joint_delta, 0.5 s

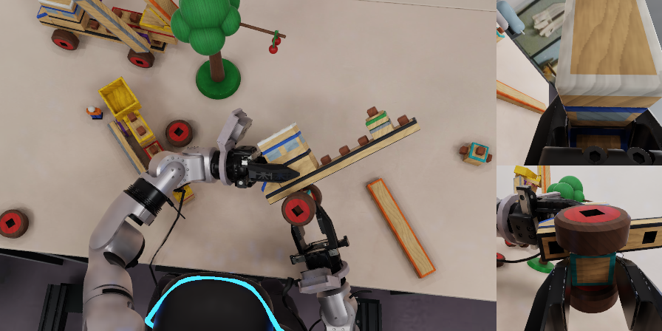R joints 22 -14 4 -20 -7 -39 11, 225 -109 136, 84 42 35, 26 -87 42, 31. L joints -56 26 -39 27 -94 41 -49, 285 -83 163, -4 -97 26, -50 24 83, 31. Camera 75 -31 917, 27 2 -96, 9 -100 0

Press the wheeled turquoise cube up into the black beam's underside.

R464397473487600544586469 L498498499503499496498469
